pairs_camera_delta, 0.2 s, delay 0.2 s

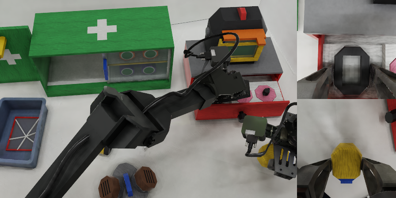R 313 143 806, -1 45 89, 33 -84 43, 56. L 184 -10 924, -3 10 99, 100 -4 3, 53. Camera 826, 0 -55 -83

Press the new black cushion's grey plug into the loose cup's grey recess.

R: position x=+0 y=+0 z=+0 rotation rx=+0.0 ry=+0.0 rz=-0.1 grip=-41 | L: position x=-4 y=-24 z=-48 rotation rx=-2.2 ry=+0.1 rz=-1.5 grip=-41
